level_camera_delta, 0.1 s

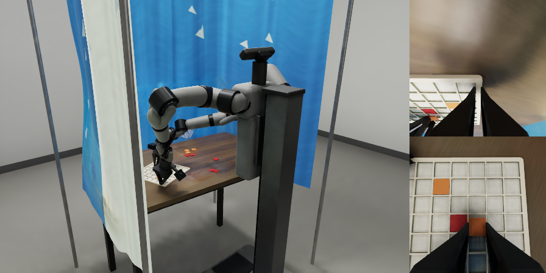R -245 697 1452, -28 84 -47, -86 0 51, 24. L -203 702 1296, -22 97 13, -50 0 -87, 7. Camera 719, 0 34 94, 100 0 0

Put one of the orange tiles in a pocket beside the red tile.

R499498496498499501494 L500500500500500500495
